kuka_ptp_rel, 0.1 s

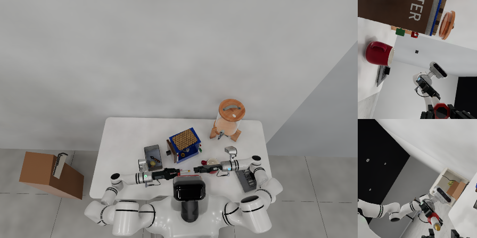R joints 23 98 -111 -37 139 99 -67, 246 -60 247, -9 100 -2, 51 3 -86, 33. L joints -6 -97 118 64 -143 -79 19, 234 42 248, 11 -99 3, 25 5 97, 30. Camera -93 44 1396, 50 -1 -87, -3 -100 0

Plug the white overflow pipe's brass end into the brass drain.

R: PTP_REL {A1 -4.55, A2 -0.98, A3 0.48, A4 -7.57, A5 -1.15, A6 -5.31, A7 0.01}
R: GRIP(33.6)
L: PTP_REL {A1 -0.06, A2 1.87, A3 0.45, A4 3.40, A5 0.83, A6 2.77, A7 -3.63}
L: GRIP(0.0)
